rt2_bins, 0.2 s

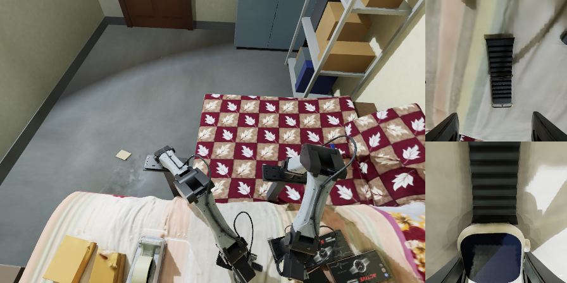R 347 30 30, -5 -4 -100, 97 -24 -4, 44. L 315 237 104, -4 2 -100, 31 -95 -4, 56. Camera 448 -17 1025, -55 -5 -84, -9 100 0

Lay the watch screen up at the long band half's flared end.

0 128 126 127 128 128 128 179 128 128 128 128 128 128 113
